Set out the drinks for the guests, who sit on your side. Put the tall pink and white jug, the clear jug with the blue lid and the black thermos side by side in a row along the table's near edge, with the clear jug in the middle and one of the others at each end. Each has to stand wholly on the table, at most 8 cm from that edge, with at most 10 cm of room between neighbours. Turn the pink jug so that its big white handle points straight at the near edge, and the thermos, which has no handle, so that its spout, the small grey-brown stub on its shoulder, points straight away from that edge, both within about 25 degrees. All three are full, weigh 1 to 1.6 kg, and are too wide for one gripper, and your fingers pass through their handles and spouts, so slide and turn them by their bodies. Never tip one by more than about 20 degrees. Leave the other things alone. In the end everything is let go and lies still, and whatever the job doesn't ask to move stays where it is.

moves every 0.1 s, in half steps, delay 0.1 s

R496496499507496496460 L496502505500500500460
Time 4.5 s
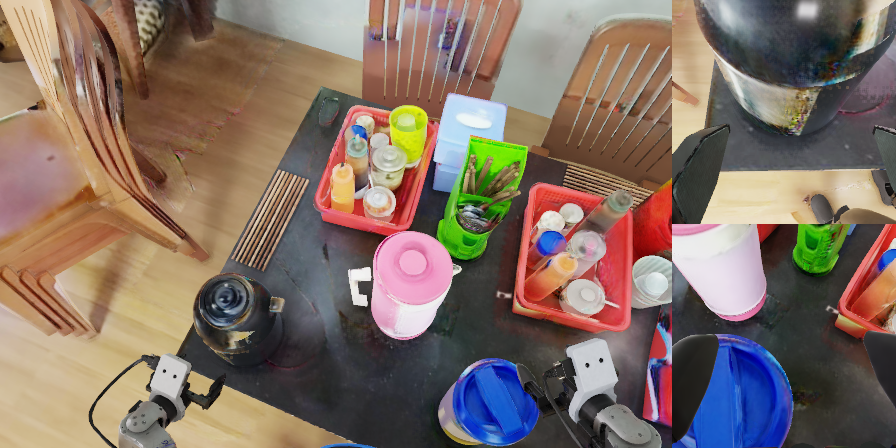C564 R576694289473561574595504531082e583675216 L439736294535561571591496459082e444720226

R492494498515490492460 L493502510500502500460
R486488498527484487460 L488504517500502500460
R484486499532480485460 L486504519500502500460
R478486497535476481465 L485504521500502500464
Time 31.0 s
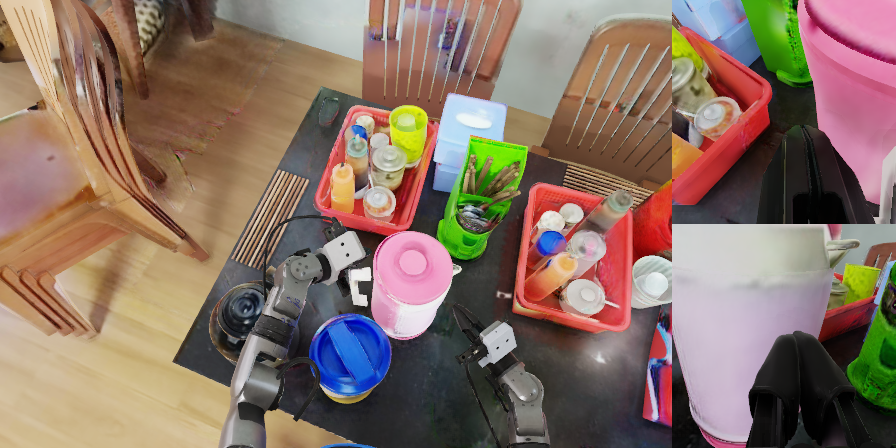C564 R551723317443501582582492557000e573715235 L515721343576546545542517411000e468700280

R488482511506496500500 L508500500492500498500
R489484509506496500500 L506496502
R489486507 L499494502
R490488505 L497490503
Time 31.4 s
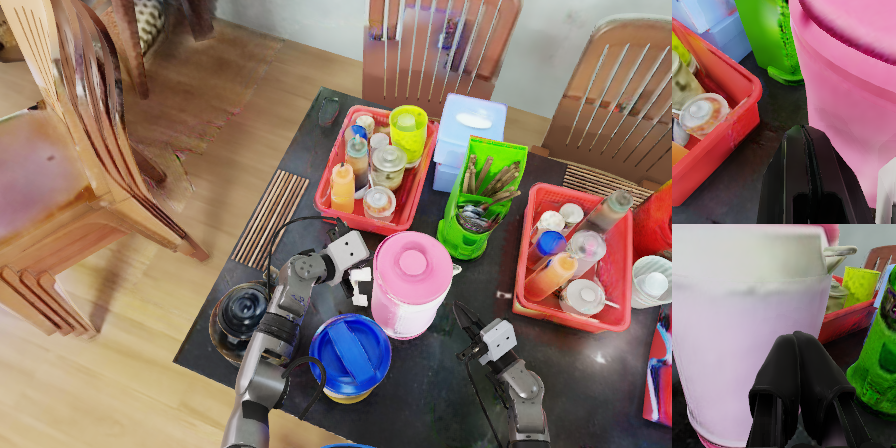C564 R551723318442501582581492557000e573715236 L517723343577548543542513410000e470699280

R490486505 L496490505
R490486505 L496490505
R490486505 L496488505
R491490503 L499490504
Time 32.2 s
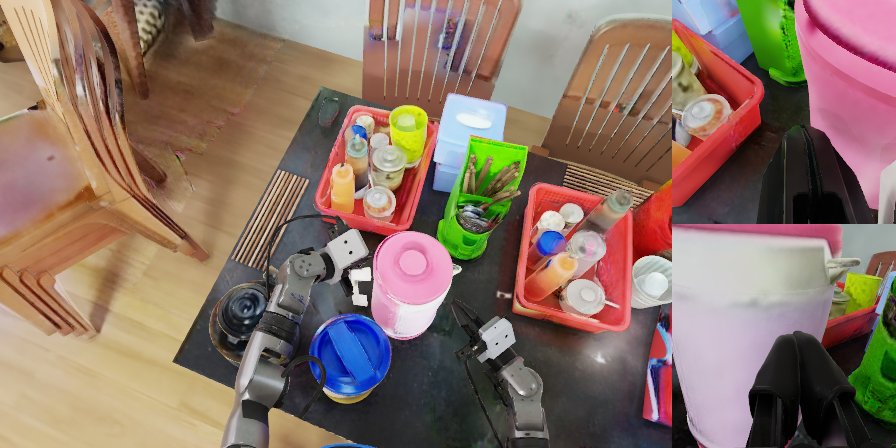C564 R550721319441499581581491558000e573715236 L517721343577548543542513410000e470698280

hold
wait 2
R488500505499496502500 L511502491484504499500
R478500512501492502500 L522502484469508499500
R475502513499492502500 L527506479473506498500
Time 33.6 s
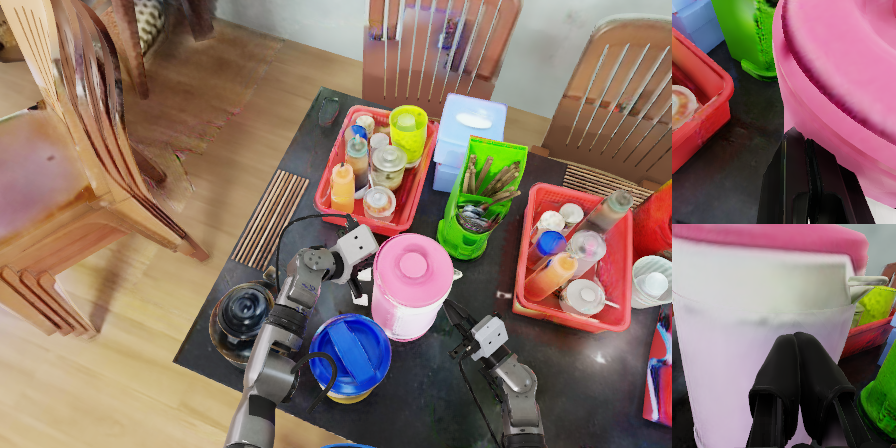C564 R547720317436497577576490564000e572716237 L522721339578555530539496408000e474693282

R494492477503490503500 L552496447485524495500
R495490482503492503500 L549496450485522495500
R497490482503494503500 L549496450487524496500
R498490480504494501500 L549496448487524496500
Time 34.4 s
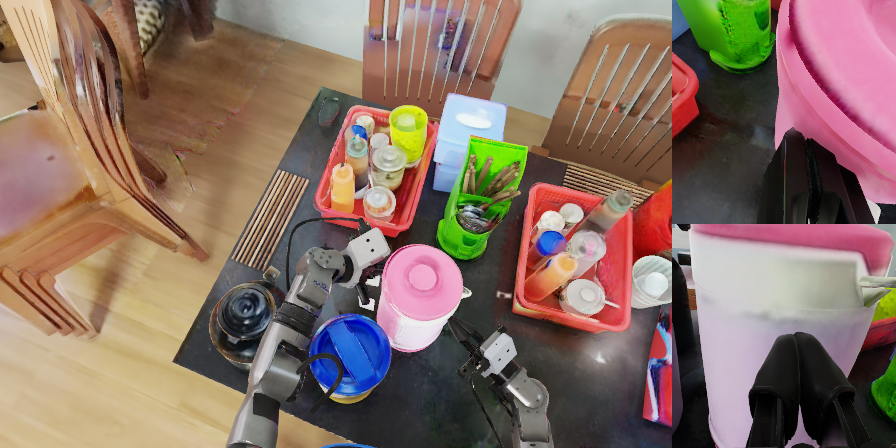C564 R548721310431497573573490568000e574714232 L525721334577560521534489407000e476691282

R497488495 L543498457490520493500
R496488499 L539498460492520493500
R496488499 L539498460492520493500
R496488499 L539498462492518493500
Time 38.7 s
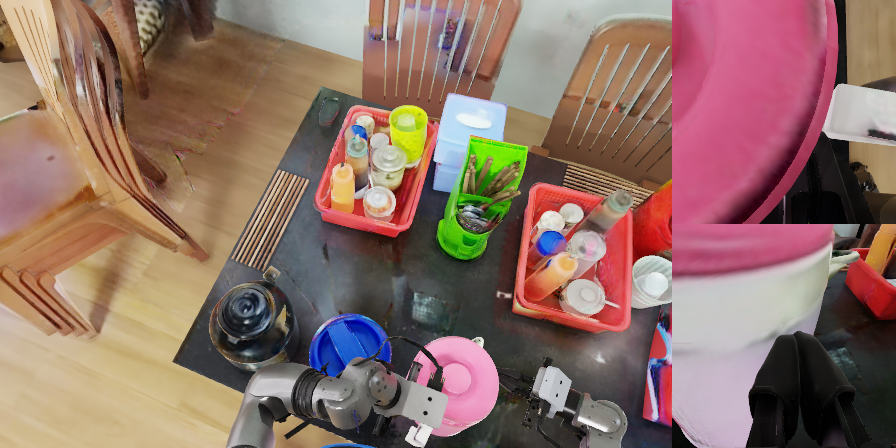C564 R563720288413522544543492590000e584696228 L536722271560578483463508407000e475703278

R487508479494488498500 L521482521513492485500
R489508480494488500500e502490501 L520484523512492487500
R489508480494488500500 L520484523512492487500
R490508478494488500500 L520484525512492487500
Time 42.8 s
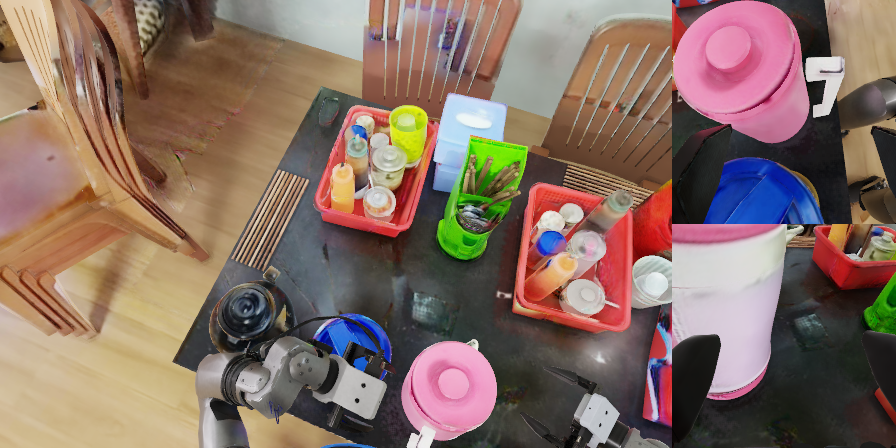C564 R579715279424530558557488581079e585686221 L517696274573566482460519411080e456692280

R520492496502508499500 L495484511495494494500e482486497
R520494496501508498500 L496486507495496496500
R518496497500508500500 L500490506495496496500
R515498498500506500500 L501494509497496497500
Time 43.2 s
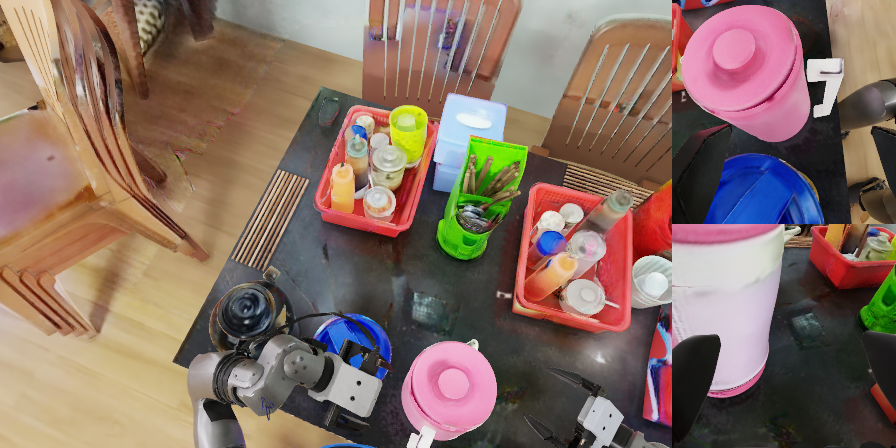C564 R579715278425529559558487580079e585686220 L516694274573566482460520410080e454690280

R515498500500506500500 L501498511497494497500
R513498500500506500500e501490502 L501498509497494497500
R513500500498508499500e502488501 L501498509497496497500
R510500501 L501498509497496497500
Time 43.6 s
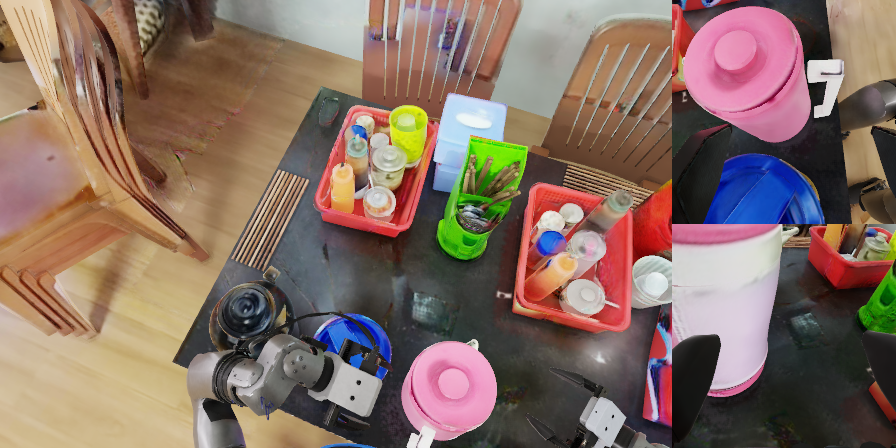C564 R580715278426530560559487580079e585686220 L516694274574565482461520410080e454690280

R506498502 L500500506
R504498501 L499500504
hold
hold
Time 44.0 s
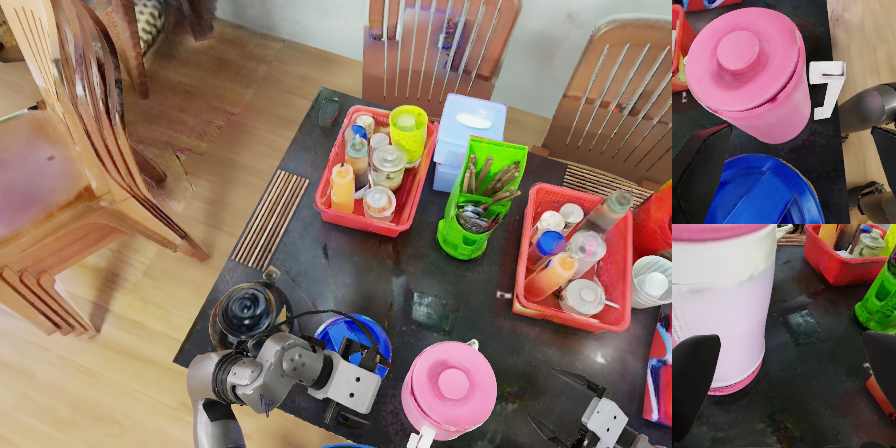C564 R581714278427530561560487579079e585685220 L516694275574564482462518409080e454691280

hold
hold
hold
hold
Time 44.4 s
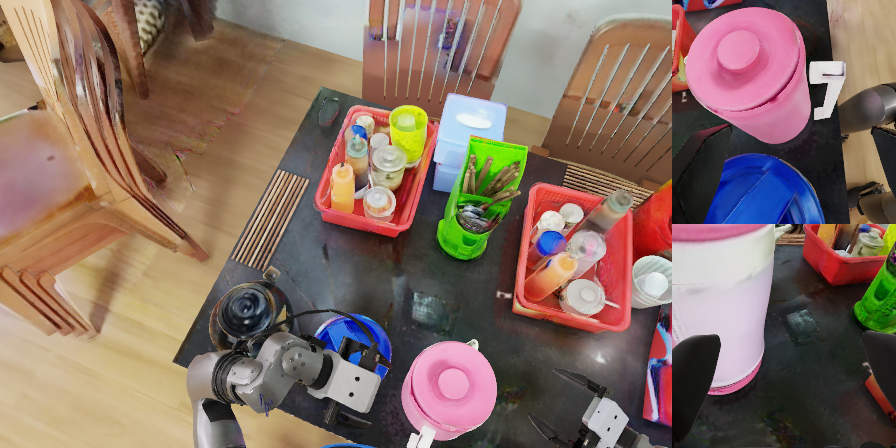C564 R581714278427530561561487579079e585685220 L516694275574564481462518409080e454691280

hold
hold
hold
hold
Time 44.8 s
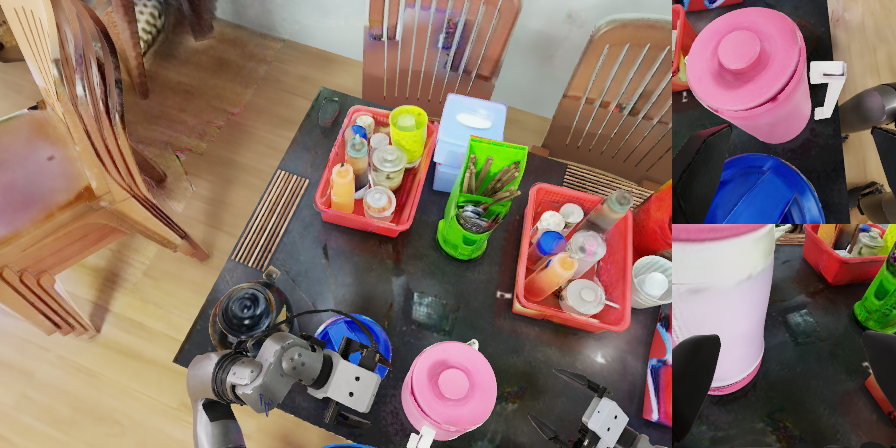C564 R581714278427530561560487579079e585685220 L516694275574564482462518409080e454691280

hold
hold
hold
hold
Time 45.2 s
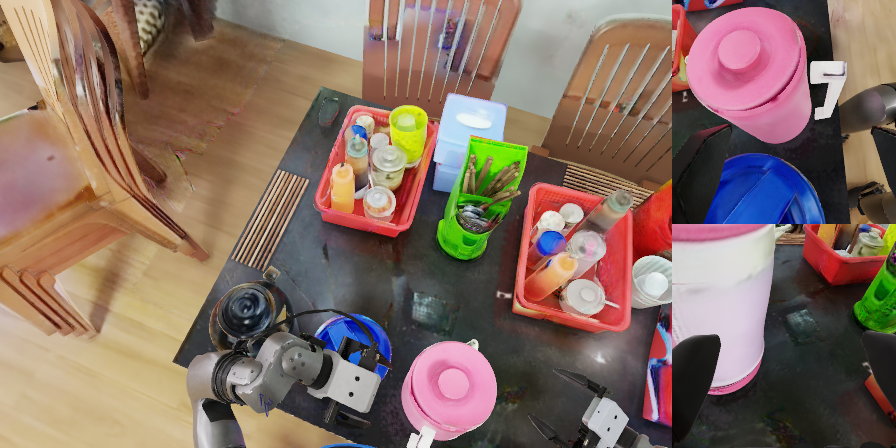C564 R581714278427530561560487579079e585685220 L516694275574564482462518409080e454691280

done
